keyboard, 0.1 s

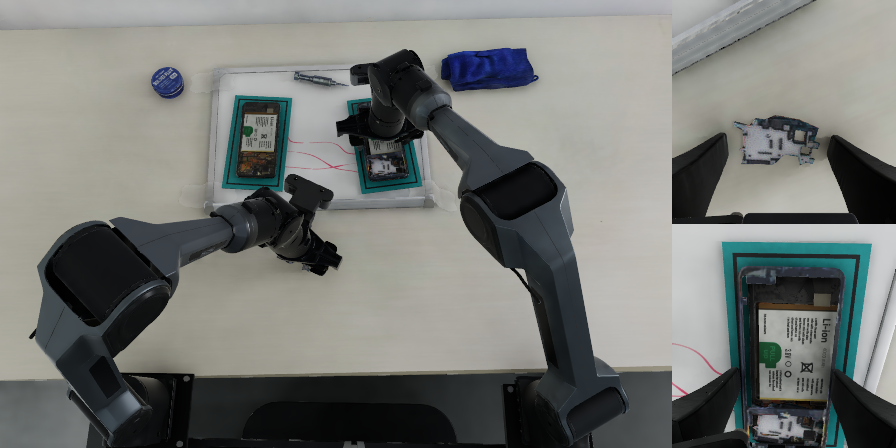R 73 820 451, -1 100 10, 99 0 13, 73. L -74 840 247, 2 100 3, 90 0 -44, 81. Camera 847, -1 94 33, 100 1 0

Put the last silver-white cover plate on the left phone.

R> x13 L> x4
